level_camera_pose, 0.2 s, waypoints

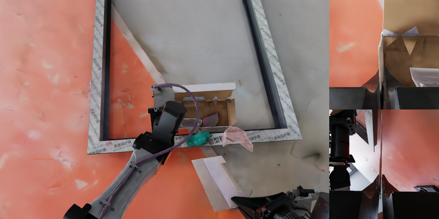R 179 610 9, -46 68 58, 12 69 -72, 2. L -2 739 270, 0 65 76, 100 -5 4, 2. Camera 810, 0 93 38, 100 0 0
R545653252454568558512569428002 L500685317500565576600495504002

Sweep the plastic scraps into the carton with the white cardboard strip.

R544652254453567557511569429000 L501689318496565576600497507001
